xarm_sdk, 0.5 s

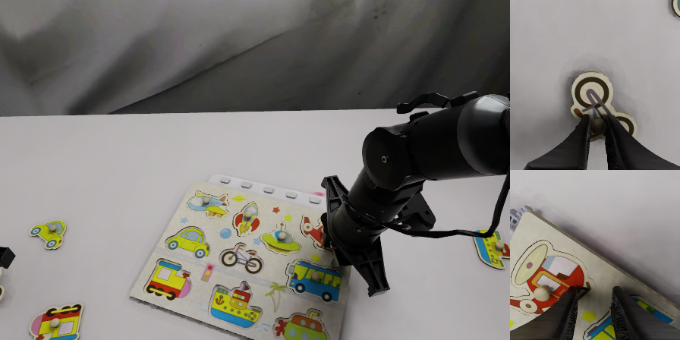R 304 -142 42, 20 14 -97, -94 -25 -23, 25. L 262 377 28, 0 0 -100, -1 -100 0, 11. Camera 6 -37 477, 74 3 -67, 1 -100 -3
right.set_servo_cartesian([304.3, -141.9, 41.8, -166.5, 4.6, -73.9])
right.set_gripper_position(217)
left.set_servo_cartesian([262.0, 377.4, 28.0, 179.9, 0.2, -0.7])
left.set_gripper_position(97)

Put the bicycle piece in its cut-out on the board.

right.set_servo_cartesian([305.3, -141.0, 39.6, -166.3, 5.1, -74.2])
right.set_gripper_position(218)
left.set_servo_cartesian([271.4, 320.9, 53.2, 179.9, -1.1, -26.5])
left.set_gripper_position(0)
